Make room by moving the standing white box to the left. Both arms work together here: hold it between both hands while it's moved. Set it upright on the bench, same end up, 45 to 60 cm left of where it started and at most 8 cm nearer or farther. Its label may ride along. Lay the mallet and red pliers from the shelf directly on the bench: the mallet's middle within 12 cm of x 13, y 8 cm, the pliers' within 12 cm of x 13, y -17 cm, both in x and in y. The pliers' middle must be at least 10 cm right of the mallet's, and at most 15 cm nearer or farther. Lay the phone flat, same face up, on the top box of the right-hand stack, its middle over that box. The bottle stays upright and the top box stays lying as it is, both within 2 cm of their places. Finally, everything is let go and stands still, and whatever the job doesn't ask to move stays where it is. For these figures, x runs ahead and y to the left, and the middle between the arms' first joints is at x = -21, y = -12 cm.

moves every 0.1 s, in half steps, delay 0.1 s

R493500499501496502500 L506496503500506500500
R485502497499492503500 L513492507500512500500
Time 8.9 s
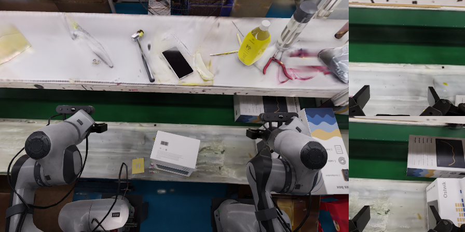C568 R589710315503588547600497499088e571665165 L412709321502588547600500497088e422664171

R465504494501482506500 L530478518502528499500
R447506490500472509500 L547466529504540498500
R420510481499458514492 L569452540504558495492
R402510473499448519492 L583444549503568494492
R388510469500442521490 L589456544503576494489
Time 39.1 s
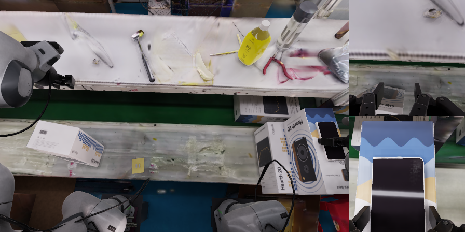C568 R658708302500595530600500501088e603660176 L394675349500597524600500498051e403639217

R497482499 L597504568504486500500
R496464500 L619506584504484500500
R494448501 L631508594506482499500
R482426517 L639508600505480497500
R469414528 L641508604505478497500
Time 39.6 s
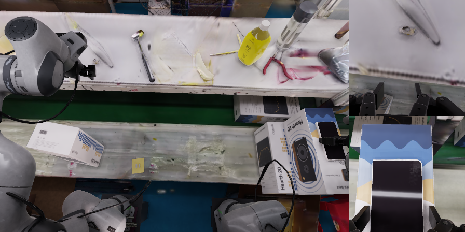C568 R659705303501595531600498501088e603660177 L413676360497597526600501507051e409637226

R445410554497500504492 L639508605505478497500
R426412578496500505492 L638506606505476497500
R408418601493500504487 L636506607505478497500
R399424612491502505493 L637506609505478497500
R395426619490502503488 L628506604504478498500
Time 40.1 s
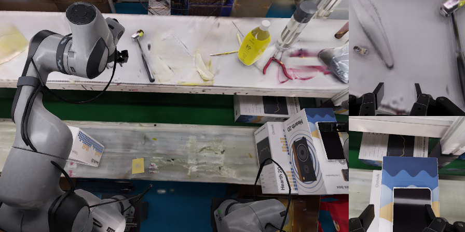C568 R650692315503594533600496502076e604655184 L439678376493596528598501520051e420636242

R395428621490504503493 L620506599504480498500
R401432625490504503488 L600506585504482498500
R407436628489502506493 L582504570501484497500
R418448636489502506489 L556500550498488496500
R426456641489502508494 L539498536498492496500
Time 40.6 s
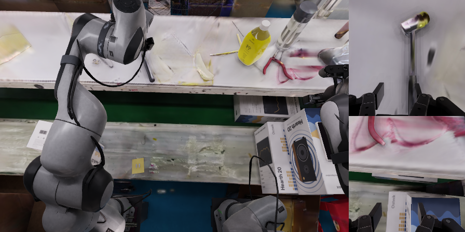C568 R633683339505595530600494503058e601644204 L460680391489595530595501530051e431640258

R436468647487502509488 L521496523498494496500
R443474653486502507493e396468705 L511498512496496497500
R451476639485500506489e380482701 L505500504495496496500
R456476627486498503495 L503500501495498496500
R462474599488496499500 L500502500495498496500
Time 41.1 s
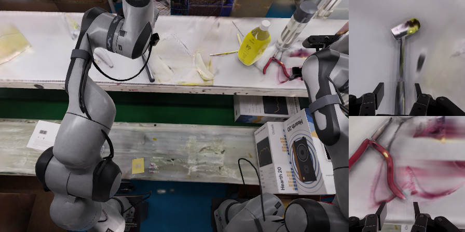C568 R623683364499597525600501502042e590638232 L463679395488595530595502532051e435643264

R465472575492494498500
R471472543495494498500 L498504501
R475472518496494502500 L499504503
R476472501498494505500
R475472495498494508500
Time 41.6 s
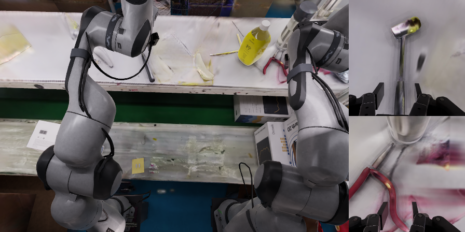C568 R622683376504598521600496501040e578639252 L463679395489595529594500533051e435643265

R471472493498494510500
R470476495498494510500
R474480498499496507500
R482490500
R491498500
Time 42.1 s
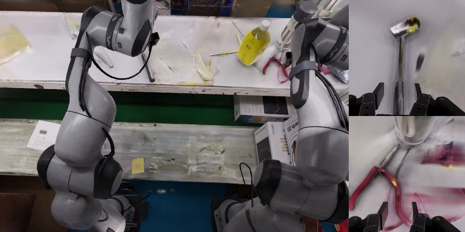C568 R619679375499598521600500503040e577640253 L464679395490595528594500533051e435643265

R496502500
R500504500
hold
hold
hold
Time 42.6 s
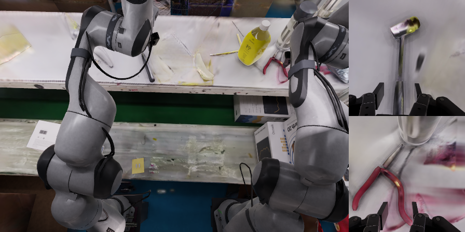C568 R618679376499598520600500504040e577640253 L464679395490595528594500533051e435643265

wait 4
R498506501 L497504499
R498514501 L496510500
R499530503 L495522503
R498544505 L496534505
R498552505 L496542505
R497552506 L499546507
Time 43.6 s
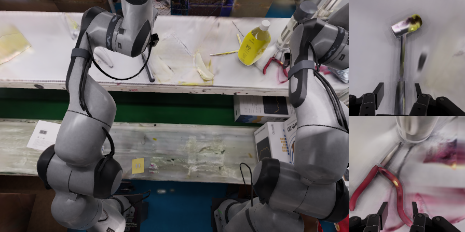C568 R619682375499598519600501503040e577640253 L463682395489596527594501533051e435643265

R496542505 L500540509
R493534504 L501534506506502499500
R492522502 L500526504506502499500
R492516502 L499518503506502499500
R493510499 L500512500506502499500
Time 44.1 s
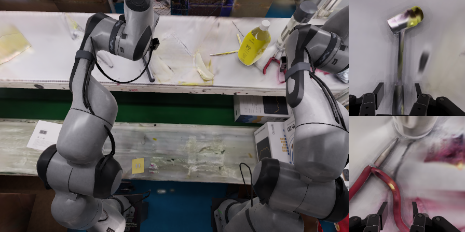C568 R619688376499598519600501503040e577640253 L463688396489596526594502533051e435643265

R493506499 L499506498506500499500
R493506499 L499504498506500499500
R493504499
R494504497 L500502500506500499500
R495504496
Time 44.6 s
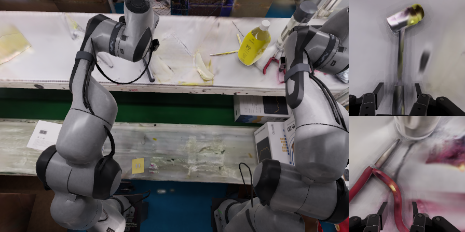C568 R619689377499598520600501504040e577640252 L463689396489596527595501532051e435643264

R498502496
hold
hold
hold
hold
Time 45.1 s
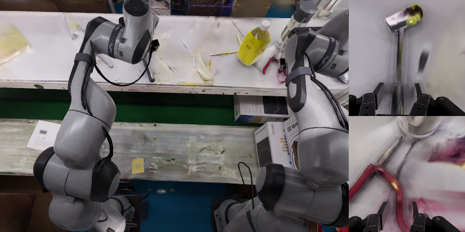C568 R618689376498598521600501505040e578639250 L463689396491595529595500532051e434642263

hold
hold
hold
hold
hold
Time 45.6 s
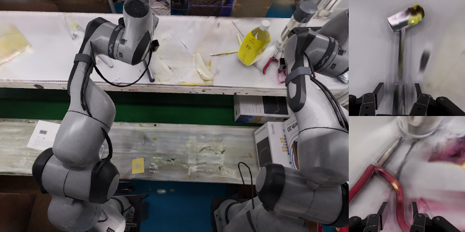C568 R618689376498598521600501504040e578639250 L463689395490595529595500532051e434642262

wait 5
R503498501
R503498501
R503496501
R503498501
hold
hold
hold
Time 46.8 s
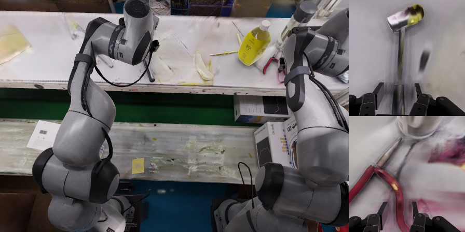C568 R618689376499598521600500504040e578639251 L463689396490595529595500533051e434642262

hold
L499498503
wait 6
R499500498500498500460 L499500498500500500460
R499500498500498500460 L499500498500500500460
R499500498500498500463 L499500498500500500460
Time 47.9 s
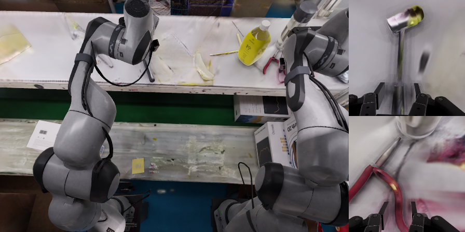C568 R619689376499598521600500503032e578639251 L463689396490595529595500533044e434642263

R499500498500498500472 L499500498500500500462
R499500498500498500482 L499500498500500500471
R499500498500498500486 L499500498500500500480
R499500498500498500486 L501500497499500498484
R499500498500498500486 L501500497499500498484
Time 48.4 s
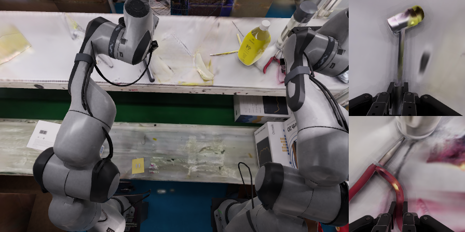C568 R619689376499598521600500503014e578639251 L463689396490595529594500533017e434642263

L501500497499502498484
hold
hold
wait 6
R499496498 L501494497
R499492498 L501490497
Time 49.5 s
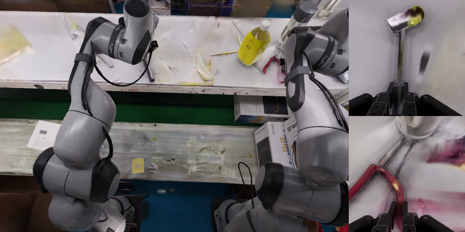C568 R619689376499598521600500504014e578639251 L463689396490595529595500532017e434642263

R498476492 L502474490
R499460485 L501458484
R498440474 L501440472
R495428464 L501424463
R493434465 L504426464
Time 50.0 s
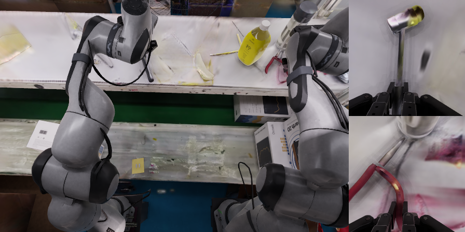C568 R619685374500598520600499505014e579639250 L462686394491595529595500532017e433642262

R491446471 L504436469
R488466481 L503456480
R488482490501506502490 L503474489
R487492498499506503490 L504484495
R488496502498506501490 L504488498
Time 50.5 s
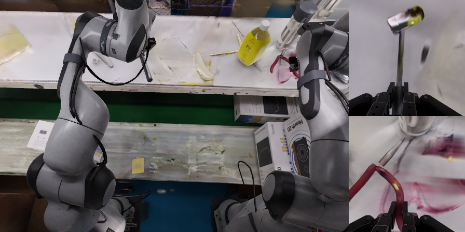C568 R620678370499598521600499507014e582638245 L462679390492595529595499531017e432641259

R488498502498506501490 L504488498
R490496503500506500490 L504486498
R492496502 L502486499
R496496502 L500488500
L497492504
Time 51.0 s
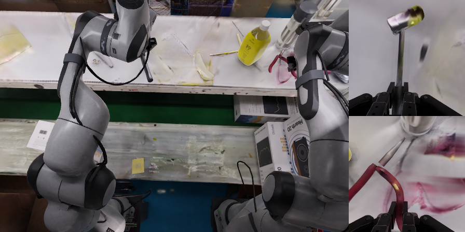C568 R618678370499598520600500505014e581638245 L463678389492595529595499531017e432641259

R502496499 L496496505
R504498498 L496500505
L496502505
L497504504
L497502504
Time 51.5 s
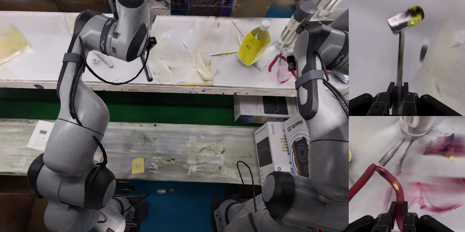C568 R618677370500598521600499504014e581638245 L463677389491595529595499531017e432641259

hold
hold
hold
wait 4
R494502492 L501502488501498502490
R484502483500502500490 L499502478501496502490
